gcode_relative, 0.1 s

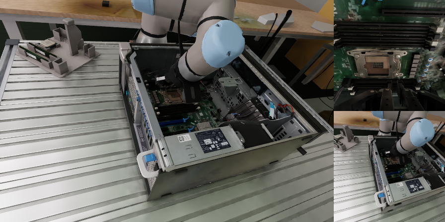R 317 -42 69, -56 0 -83, -1 -100 1, 13. Camera 747 -278 470, -58 36 -73, 32 93 20

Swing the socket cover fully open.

G91 G1 X0.0 Y0.0 Z0.0 A0.0 B0.0 C0.0 S12.6
